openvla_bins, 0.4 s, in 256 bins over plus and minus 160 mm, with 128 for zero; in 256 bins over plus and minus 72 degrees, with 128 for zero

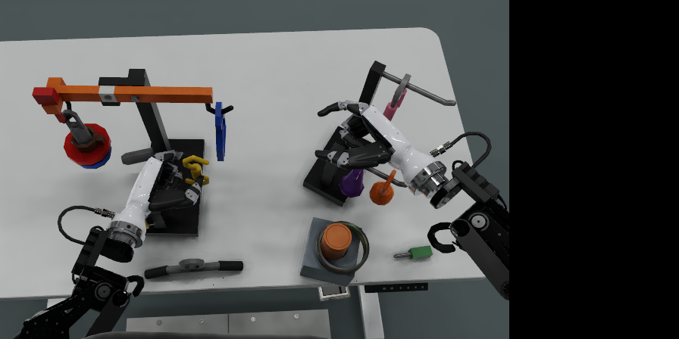R 103 -54 738, -98 -17 -12, 11 -91 39, 60, tips -69 103 189, -73 182 203, -73 119 151, -92 124 140, -112 128 130. L -95 3 821, 92 -35 17, -39 -83 40, 15, tips 49 118 185, 52 170 194, 53 127 144, 74 131 135, 95 135 126. Camera 894, 0 -44 -90

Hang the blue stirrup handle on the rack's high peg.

94 118 133 126 126 125 184 128 128 128 128 128 128 128 128 128 128 128 128 128 128 128 128 128 128 128 128 128 0 128 128 128 128 128 128 128 128 128 128 128 128 128 128 128
